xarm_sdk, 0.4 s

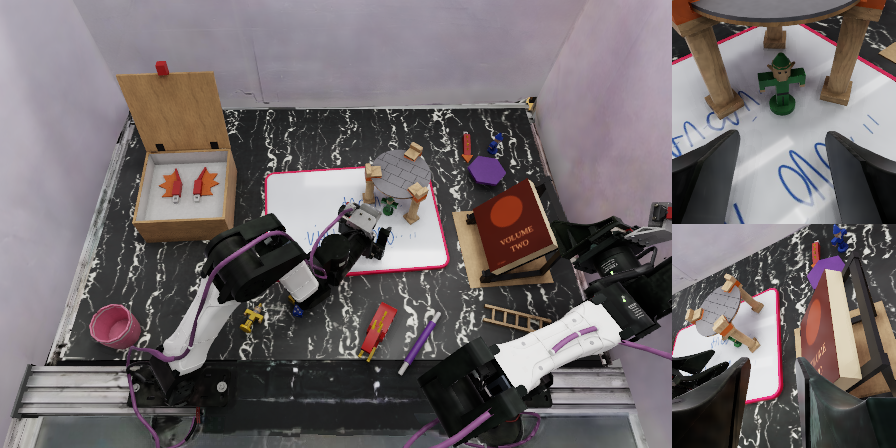R 225 -397 256, 98 13 -16, 3 -86 -51, 35. L 359 -85 49, 82 -57 -5, -57 -82 -1, 67. Camera -168 12 930, 51 -1 -86, 0 -100 1
right.set_servo_cartesian([224.8, -396.7, 255.9, -107.1, -57.9, -68.1])
right.set_gripper_position(331)
left.set_servo_cartesian([358.8, -85.4, 48.8, -169.8, -87.1, -45.2])
left.set_gripper_position(624)

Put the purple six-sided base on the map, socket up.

right.set_servo_cartesian([272.7, -394.3, 278.9, -126.8, -59.1, -46.1])
right.set_gripper_position(336)
left.set_servo_cartesian([359.2, -84.7, 63.4, -201.5, -89.1, -12.6])
left.set_gripper_position(633)
